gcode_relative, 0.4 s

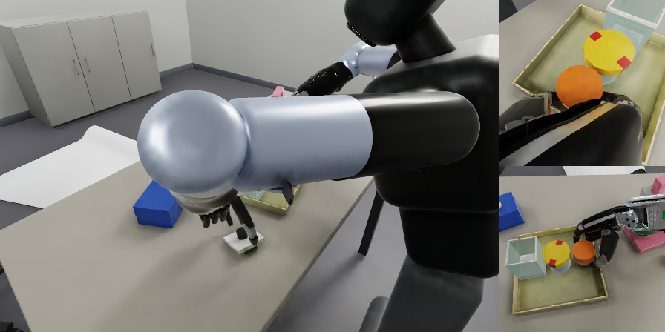R 334 -23 31, -47 54 -70, 76 65 0, 43, tips 0 15 145, -8 75 134, -10 40 76, -28 43 76, -45 48 72. L 246 250 40, -31 -18 -93, 91 -32 -24, 84, tips -21 -16 141, -11 80 132, 0 49 79, 16 48 69, 34 54 70. Camera -32 591 496, 49 -67 -56, -81 -59 0

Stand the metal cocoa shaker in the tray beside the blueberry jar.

T1 G91 G1 X-0.7 Y0.0 Z0.1 A0.0 B0.0 C0.0 S60.5
T1 M100 (thumb) 0.1 -6.2 0.8
T1 M100 (index) -0.1 3.2 0.7
T2 G91 G1 X0.0 Y0.0 Z0.0 A0.0 B0.0 C0.0 S88.5
